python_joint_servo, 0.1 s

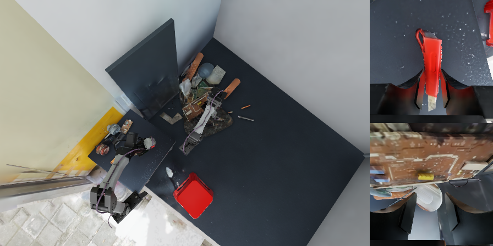R joints -76 154 74 -7 -23 109, 186 -655 148, 39 5 -92, 6 99 8, 56. L joints -55 107 76 -40 22 47, 189 -36 419, -15 -46 -88, -96 28 1, 30. Camera -83 -146 1524, 19 -19 -96, -70 -71 0
right.servo_j([-1.325, 2.683, 1.284, -0.124, -0.399, 1.902])
right.gripper.move(0.056)
left.servo_j([-0.965, 1.873, 1.322, -0.693, 0.393, 0.816])
left.gripper.move(0.030)

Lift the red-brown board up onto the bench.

right.servo_j([-1.300, 2.715, 1.310, -0.107, -0.392, 1.947])
right.gripper.move(0.057)
left.servo_j([-0.942, 1.903, 1.354, -0.695, 0.391, 0.809])
left.gripper.move(0.000)
